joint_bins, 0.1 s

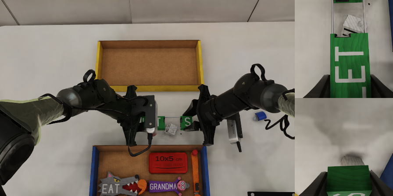R joints 17 105 -47 49 41 66, 262 -109 58, -2 54 -84, -100 -1 2, 35. L joints -35 113 -58 -53 33 99, 262 10 58, 1 -51 -86, -100 -1 0, 35. Camera -9 -11 857, 40 2 -92, 0 -100 -2

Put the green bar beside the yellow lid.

131 129 127 129 127 130 0 128 128 128 128 128 128 0
